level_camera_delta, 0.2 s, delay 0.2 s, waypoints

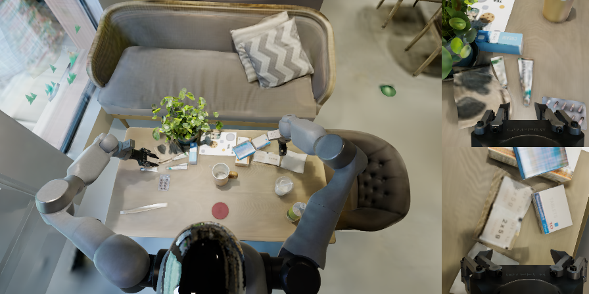R 285 1191 582, 2 99 17, -18 -16 97, 90. L -360 1206 508, 57 82 8, 13 0 -99, 40. Camera 1296, -2 90 44, 100 2 0

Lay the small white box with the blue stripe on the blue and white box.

R460515540496485486499 L440520500499505503499
